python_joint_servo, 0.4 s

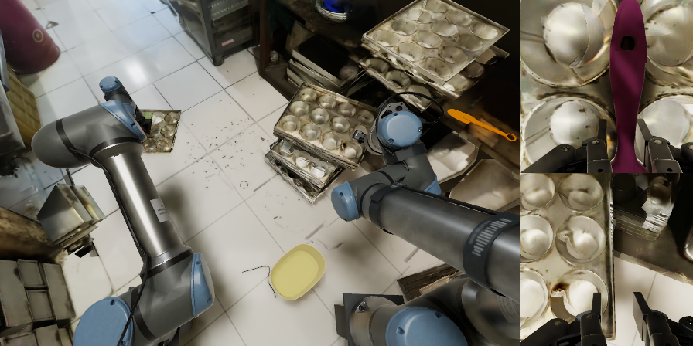R joints -67 -94 -137 -18 67 46, 511 -336 343, 44 -23 -87, -47 -88 0, 29. L joints -59 -165 -52 -53 90 210, 779 607 30, 0 0 -100, 0 100 0, 27. Camera 76 1 1007, 44 2 -90, 3 -100 -1
right.servo_j([-1.166, -1.648, -2.388, -0.323, 1.173, 0.806])
right.gripper.move(0.029)
left.servo_j([-1.038, -2.882, -0.900, -0.932, 1.568, 3.665])
left.gripper.move(0.027)

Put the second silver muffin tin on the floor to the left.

right.servo_j([-1.171, -1.666, -2.385, -0.305, 1.175, 0.801])
right.gripper.move(0.030)
left.servo_j([-1.038, -2.888, -0.898, -0.928, 1.568, 3.665])
left.gripper.move(0.001)
